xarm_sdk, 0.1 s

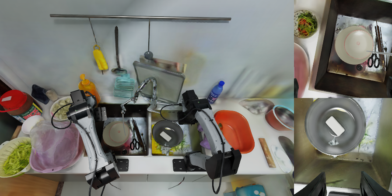R 204 -182 369, 15 8 -99, 7 -100 -7, 40. L 190 305 449, 39 8 -92, 21 -98 0, 98. Camera -185 41 1178, 56 -2 -83, 0 -100 2
right.set_servo_cartesian([204.2, -182.0, 368.6, -175.9, -9.0, 3.3])
right.set_gripper_position(344)
left.set_servo_cartesian([189.7, 304.7, 448.5, 180.0, -23.7, 12.0])
left.set_gripper_position(847)

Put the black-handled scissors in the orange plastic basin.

right.set_servo_cartesian([206.2, -148.1, 354.9, -176.6, -8.6, 2.4])
right.set_gripper_position(343)
left.set_servo_cartesian([189.8, 304.9, 448.5, 180.0, -23.7, 12.0])
left.set_gripper_position(850)
